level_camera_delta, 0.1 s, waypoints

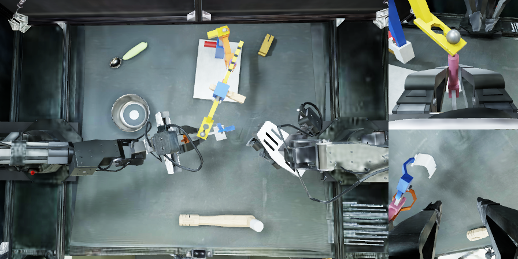R 142 687 6, -35 93 8, 70 32 -64, 36. L 3 686 40, 92 34 21, 21 2 -98, 9. Camera 855, -2 100 8, 100 2 0

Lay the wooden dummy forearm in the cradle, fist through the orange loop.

R512509472521465499519 L499501500500500500491
